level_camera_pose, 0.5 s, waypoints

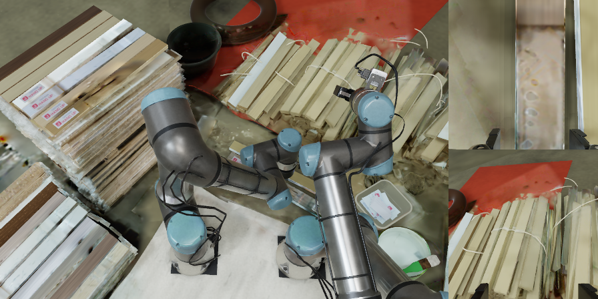R 373 972 801, 15 70 70, 92 15 -36, 88. L 178 1389 729, -1 100 0, 57 1 82, 71. Camera 1418, -2 84 54, 100 2 0
R593743450515570570592515464088 L545847432499600500557501582071

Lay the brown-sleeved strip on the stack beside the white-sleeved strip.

L544851432499600500557501582071
